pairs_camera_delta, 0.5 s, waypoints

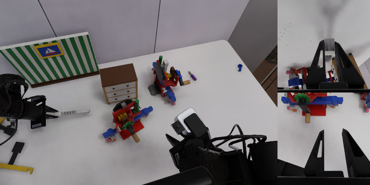R 91 109 479, -41 -21 89, 84 -46 28, 26. L -311 82 671, 35 22 91, -17 -94 29, 14. Camera 663, 0 -52 -85

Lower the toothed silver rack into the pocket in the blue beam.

R: position x=+0 y=+0 z=+0 grip=+1 | L: position x=+43 y=-29 z=-51 rotation rx=+16.8 ry=+2.6 rz=+30.2 grip=-14
